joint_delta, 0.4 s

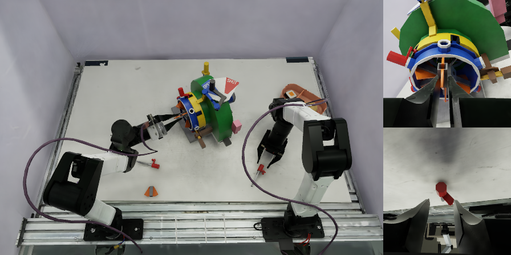R joints 3 107 67 -65 -11 33, 230 -237 38, -26 17 -95, -51 -86 -1, 35. L joints -17 88 28 71 51 22, 330 79 202, 38 -92 13, -77 -39 -50, 11. Camera -165 18 971, 51 2 -86, -1 -100 -2

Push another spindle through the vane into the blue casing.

R504523480540494503499 L492514509495489503489
